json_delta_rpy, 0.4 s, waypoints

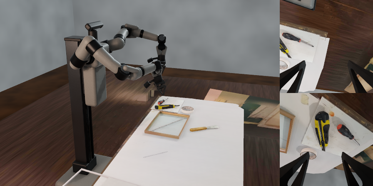R 397 219 123, 22 15 -96, -51 86 1, 67. L 319 459 207, 0 0 -100, -29 96 0, 89. Camera 930 -1647 823, -33 88 -34, 94 35 0

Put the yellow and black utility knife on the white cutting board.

{"right": {"position": {"x": -6.3, "y": -17.3, "z": -4.0}, "rotation": {"roll": -1.6, "pitch": -0.1, "yaw": -0.4}, "grip": 0.78}, "left": {"position": {"x": -0.1, "y": -0.4, "z": 0.5}, "rotation": {"roll": 0.0, "pitch": 0.1, "yaw": 0.2}}}
